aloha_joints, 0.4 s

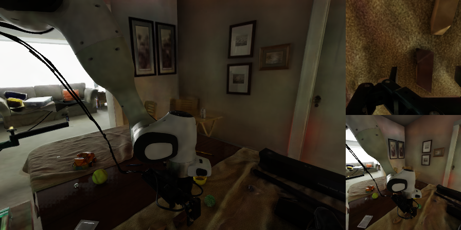R joints -4 30 -10 -130 12 158 -22, 507 -143 29, 0 0 -100, 2 100 0, 82. Camera 203 -467 487, 63 73 -26, 76 -65 -2
[-0.074, 0.515, -0.180, -2.264, 0.208, 2.757, -0.387, 0.92]

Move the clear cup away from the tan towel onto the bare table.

[-0.056, 0.433, -0.213, -2.290, 0.181, 2.703, -0.366, 0.93]
